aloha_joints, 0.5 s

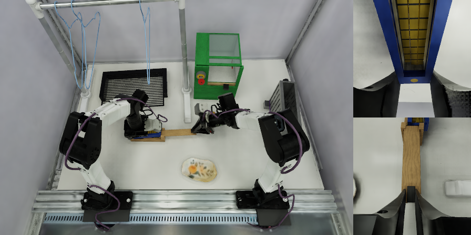R joints 21 101 48 1 -61 -48, 288 -50 72, -4 93 -37, 100 4 -1, 11. L joints -21 101 65 -53 -2 65, 289 234 43, 1 2 -100, -100 -5 -1, 44. Camera -174 -13 980, 50 4 -87, 0 -100 -4
[-0.365, 1.771, 1.132, -0.931, -0.030, 1.139, 0.50, 0.369, 1.759, 0.836, 0.017, -1.063, -0.837, 0.13]

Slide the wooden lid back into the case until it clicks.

[-0.375, 1.754, 1.110, -0.951, -0.024, 1.162, 0.00, 0.370, 1.759, 0.836, 0.017, -1.063, -0.837, 0.00]
